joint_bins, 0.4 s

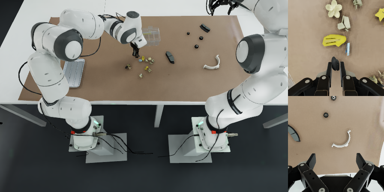R joints -1 -5 1 -99 -3 91 4, 520 -410 337, -6 -6 -100, -3 -100 6, 87. L joints -11 17 -29 -119 12 135 57, 484 77 34, 1 0 -100, -98 18 -1, 17. Camera -302 3 987, 43 2 -90, 1 -100 -2

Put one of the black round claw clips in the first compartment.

128 128 128 128 128 128 128 255 128 106 129 144 111 94 129 0
